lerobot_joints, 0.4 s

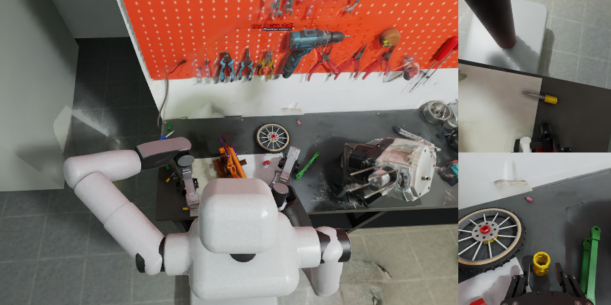R joints -16 13 -17 -119 31 28 -57, 424 -265 43, 77 -40 -50, -46 -89 0, 39. L joints -104 43 131 -107 0 -19 -64, 309 189 24, -16 5 -99, -23 97 8, 50. Camera -117 42 1152, 47 -3 -88, -5 -100 1
{"right_j1.pos": -16.5, "right_j2.pos": 13.0, "right_j3.pos": -16.9, "right_j4.pos": -119.3, "right_j5.pos": 30.8, "right_j6.pos": 28.4, "right_j7.pos": -57.3, "right_grip.pos": 55, "left_j1.pos": -103.9, "left_j2.pos": 43.3, "left_j3.pos": 130.8, "left_j4.pos": -106.7, "left_j5.pos": 0.0, "left_j6.pos": -19.0, "left_j7.pos": -64.0, "left_grip.pos": 72}

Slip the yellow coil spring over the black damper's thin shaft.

{"right_j1.pos": -14.8, "right_j2.pos": 13.3, "right_j3.pos": -16.2, "right_j4.pos": -116.7, "right_j5.pos": 31.3, "right_j6.pos": 27.7, "right_j7.pos": -55.9, "right_grip.pos": 56, "left_j1.pos": -103.9, "left_j2.pos": 43.3, "left_j3.pos": 130.8, "left_j4.pos": -106.7, "left_j5.pos": 0.0, "left_j6.pos": -19.0, "left_j7.pos": -64.0, "left_grip.pos": 53}
